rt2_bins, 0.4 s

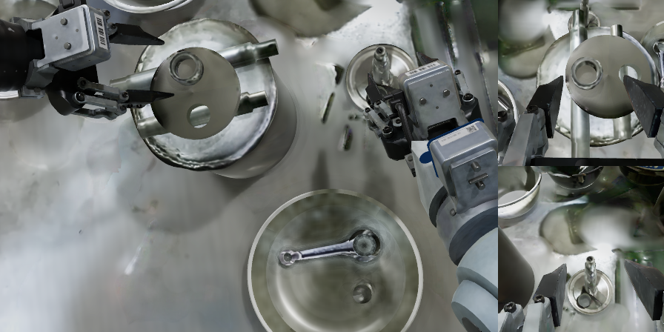R 465 -208 207, 71 29 -65, 38 -93 0, 54. L 452 23 293, 12 -57 -82, -98 -21 0, 53. Camera 300 -194 880, 9 21 -97, 2 -98 -21

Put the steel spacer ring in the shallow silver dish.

0 128 128 128 128 128 128 116 132 129 125 128 128 128 120
